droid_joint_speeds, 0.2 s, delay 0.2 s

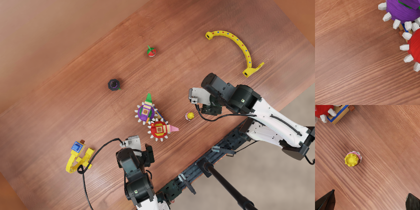R joints 18 70 73 -73 -11 -25, 233 -140 241, 24 27 -93, 71 -71 -3, 62. L joints -12 63 56 -57 5 16, 249 184 207, 44 -18 -88, -46 -89 -5, 90. Camera 253 65 1273, 7 -6 -100, -61 -79 0

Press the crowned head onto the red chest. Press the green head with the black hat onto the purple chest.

[0.07, 0.32, -0.18, 0.10, -0.04, -1.20, 0.31, -0.19, 1.09, 0.68, 0.28, -0.15, -0.25, 0.31]
